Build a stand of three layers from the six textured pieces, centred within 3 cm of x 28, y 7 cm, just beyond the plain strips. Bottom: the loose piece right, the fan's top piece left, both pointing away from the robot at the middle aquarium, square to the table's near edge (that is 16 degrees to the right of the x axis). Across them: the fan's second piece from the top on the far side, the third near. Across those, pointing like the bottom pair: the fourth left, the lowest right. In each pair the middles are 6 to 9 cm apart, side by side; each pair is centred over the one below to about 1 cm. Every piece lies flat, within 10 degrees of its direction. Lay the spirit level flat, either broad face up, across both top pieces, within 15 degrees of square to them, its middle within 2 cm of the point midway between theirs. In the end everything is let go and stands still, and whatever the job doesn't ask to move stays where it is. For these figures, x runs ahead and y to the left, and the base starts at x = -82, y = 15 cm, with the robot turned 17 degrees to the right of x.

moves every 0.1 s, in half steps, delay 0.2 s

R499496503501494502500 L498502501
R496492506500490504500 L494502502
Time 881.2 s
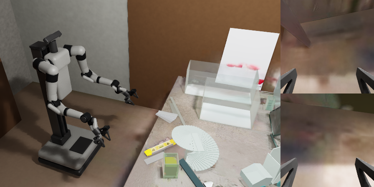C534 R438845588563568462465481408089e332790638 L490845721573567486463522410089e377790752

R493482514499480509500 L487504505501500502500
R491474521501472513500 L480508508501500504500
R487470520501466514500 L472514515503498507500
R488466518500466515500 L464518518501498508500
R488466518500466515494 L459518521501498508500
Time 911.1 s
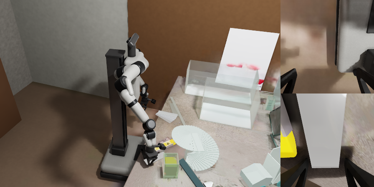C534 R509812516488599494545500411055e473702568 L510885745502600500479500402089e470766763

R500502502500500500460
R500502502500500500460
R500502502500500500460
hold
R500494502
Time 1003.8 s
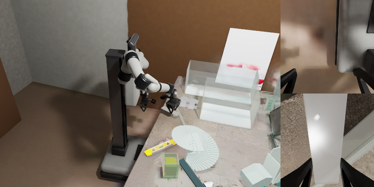C534 R563802630502600499565499576042e505703578 L510885745502600500479500402089e470766763

R535502538500490502490
R535502538502490502490
R543504540501488504490
R557502549500488502490
R535502542502490502490
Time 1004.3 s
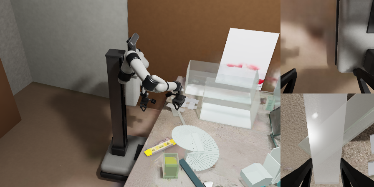C534 R575802638501600499557500582042e516709584 L510885745502600500479500402089e470766763

R533504540500490502490
R543504540498488502490
R559500549500486500490
R537500541502488500490
R535508538500490502490
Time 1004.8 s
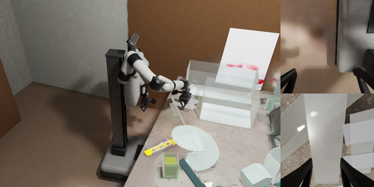C534 R586801647500600499550501587042e525714591 L510885745502600500479500402089e470766763

R540514533498490502490
R546512535500490500490
R533508538500488500490
R515506523500494500490
R506516511500496500490
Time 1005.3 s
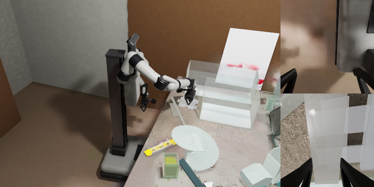C534 R597802657500600500541500591042e534719601 L510885745502600500479500402089e470766763

R505524503
R507528503498496500490
R506520509
R506516511502496500490
R504512507
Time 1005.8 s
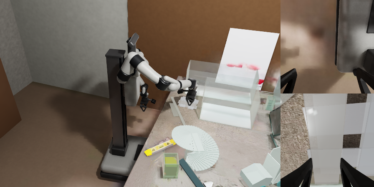C534 R599807658499600498538502593042e536723605 L510885745502600500479500402089e470766763

R501514504
R501516504
R500518502
R500512502500500500515
R500506502500500500515
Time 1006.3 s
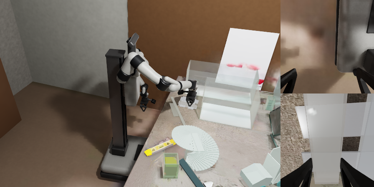C534 R599809659499600499537501593042e537724607 L510885745502600500479500402089e470766763

R500502502500498498514e497510496
hold
R496504503
R497508496
R497506496
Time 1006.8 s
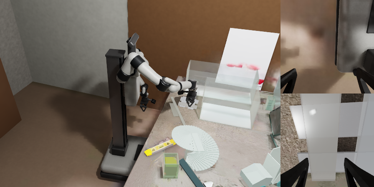C534 R600809660500600500537500593055e537726607 L510885745502600500479500402089e470766763

R497504496
R497504496
R497504496
R498504498
R498504498
R500504498
R499504496
R500504498
R498504498
R498504498
R500504498
R500504498
R498504498
R498504498
R500504498
R500504498
R498504498
hold
R500504498
hold
R500504498
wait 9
R500482498
R498466498
R485448485504508501500
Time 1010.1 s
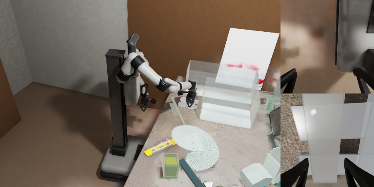C534 R599810659500600499536501593055e535725605 L510885745502600500479500402089e470766763

R475438467506518499500
R465462442506528499500
R457490431506534501500
R467500452507526503500
R466498456507524503500
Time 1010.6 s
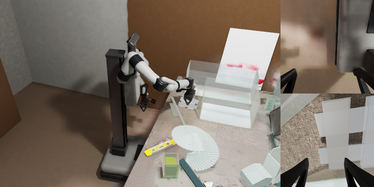C534 R592801651500600504550497587055e529719595 L510885745502600500480500402089e470766763

R464494456510530500500
R467496462508524500500
R469498451506528501500
R465494450510532500500
R465494462508524500500
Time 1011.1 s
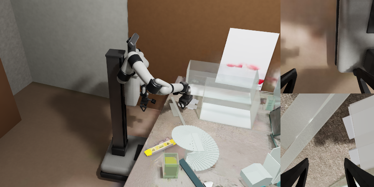C534 R584801641500600509565493575055e519715584 L510885745502600500479500402089e470766763

R471496451506526499500
R465494450508530498500
R469494462508524500500
R471496451506526501500
R466494448510532500500
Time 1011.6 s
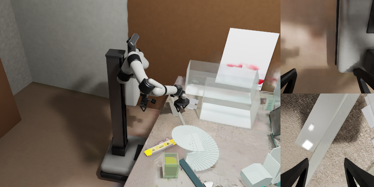C534 R575801630502599516580489559055e507710577 L510885745502600500479500402089e470766763

R467498460508526500500
R471498451506526501500
R465496452508530500500
R467498460507526503500
R467502452507528503500
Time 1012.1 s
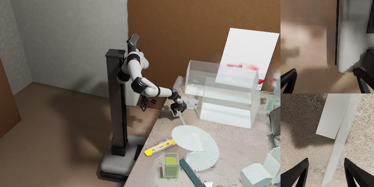C534 R567800618508597522592485537055e495705573 L510885745502600500479500402089e470766763

R465498452510530500500
R469500458506526501500
R468500454506526501500
R466496454510530500500
R469498458509526502500
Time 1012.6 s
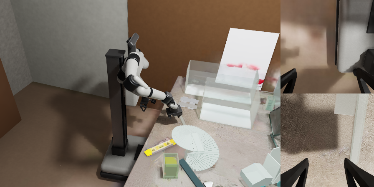C534 R560800607511596524597484517055e485701571 L510885745502600500479500402089e470766763

R468500454509526502500
R467498452510530500500
R470500455506524501500
R469500449506526501500
R469496449510530500500
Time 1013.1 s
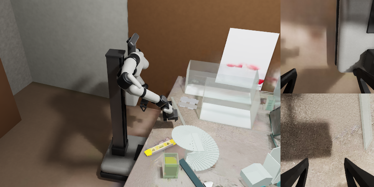C534 R552800594517595527599485492055e475697572 L510885745502600500479500402089e470766763

R472500457508526500500
R471502449506526501500
R469498449510530500500
R472498457508524500500
R471500449506526501500
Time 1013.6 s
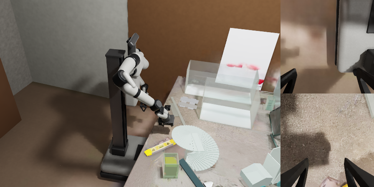C534 R546800584523592531594486470055e469694573 L510885745502600500479500402089e470766763

R470498447510532500500
R475500458506526501500
R471500449504526501500
R470498447510530500500
R476500454508524500500
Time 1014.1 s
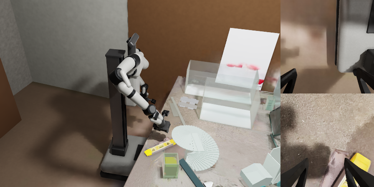C534 R539800572529591530586489450055e465692574 L510885745502600500479500402089e470766763

R471500449506526501500
R472498447510530500500
R476500456506524501500
R473500450504526501500
R478496456508526500500
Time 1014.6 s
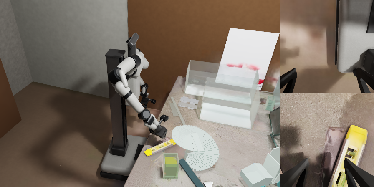C534 R532800557535589528572493431055e463691575 L510885745502600500479500402089e470766763

R476500454508524500500
R480498463506520501500
R486498470506518501500
R488498474504514501500
R491496477504512499500
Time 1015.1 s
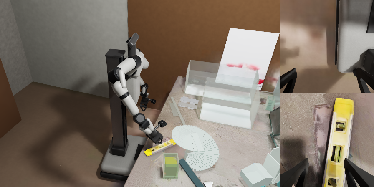C534 R528800549540588527560497420055e463691575 L510885745502600500479500402089e470766763

R497494484504510497500
R497496486502508500500
R497496484502508500500
R497496484504508499500
R497496484502508500500
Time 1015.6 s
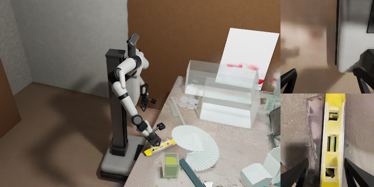C534 R525800544542587525553499415055e463691575 L510885745502600500479500402089e470766763

R500496490502506500500
R503496495
R503496495
R504496499
R504496499
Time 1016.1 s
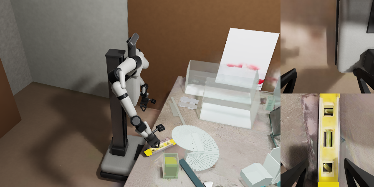C534 R524800542542587525550500414055e464692575 L510885745502600500479500402089e470766763

R504496499
R504496499
R504496499
R504496499
hold
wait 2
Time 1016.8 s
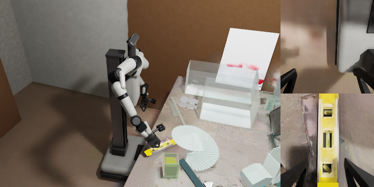C534 R525800542543587525550500413055e464692574 L510885745502600500479500402089e470766763

hold
R500516498500502498500
R502532498
R500546498
R503548505
R500538502
R498526502
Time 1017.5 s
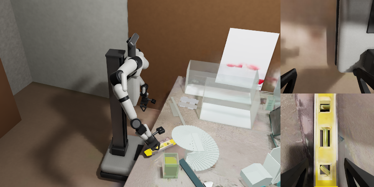C534 R525807541543587524549500413055e467695573 L510885745502600500479500402089e470766763

R500512502500500498460
R500504500500502498460
R500500500500500498460
R500500500500500498460
R500500500500500498460
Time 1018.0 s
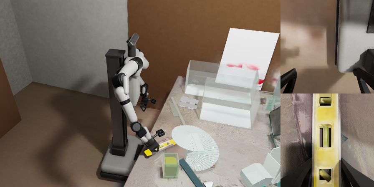C534 R525810541543587525548501413042e469698572 L510885745502600500479500402089e470766763

hold
R500490500
R500482500
R500468500
R500454500
R498454498
R497458496
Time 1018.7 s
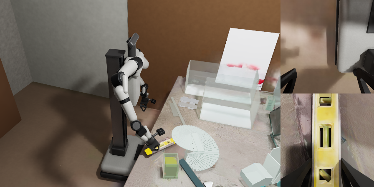C534 R525805542544586525549500413042e467696573 L510885745502600500479500402089e470766763

R496476501
R498490500
hold
R496500503
R496500503
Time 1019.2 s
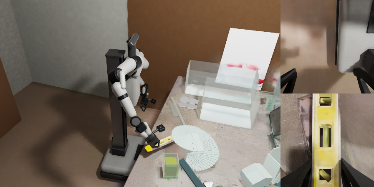C534 R525800541545586524548500412042e464692574 L510885745502600500479500402089e470766763

R496500503
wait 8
R509498514498498500490
R518498529498496500490
R531498549500492500490
R536498556500490500490
R536498554500490500490
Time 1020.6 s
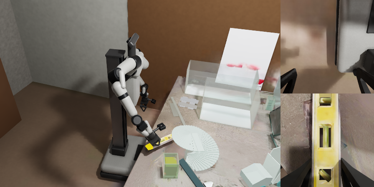C534 R527800546543587526550500414042e463691575 L510885745502600500479500402089e470766763

R538498555500490500490
R539500559500490500490
R542500565500490498490
R527500539500494498490
R526498537500494500490
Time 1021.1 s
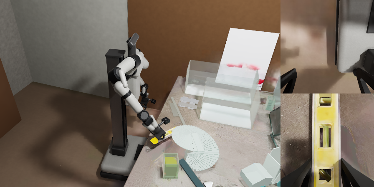C534 R536800562540587530559501419042e463691575 L510885745502600500479500402089e470766763

R531500549498492500490
R540498565500488498490
R530498547500492498490
R527500539500494500490
R531500549498492500490
